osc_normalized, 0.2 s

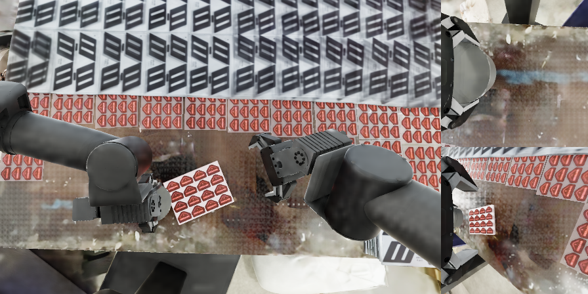R 346 -126 138, -23 27 -93, -76 -65 -1, 106. L 177 90 49, -2 1 -100, 90 43 -1, 98. Camera 279 -51 756, 14 4 -99, 37 -93 1

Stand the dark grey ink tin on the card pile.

[0.000, 0.000, 0.000, 0.000, 0.000, 0.000, -1.00, 0.167, -0.259, -0.015, 0.000, 0.000, 0.000, -0.06]
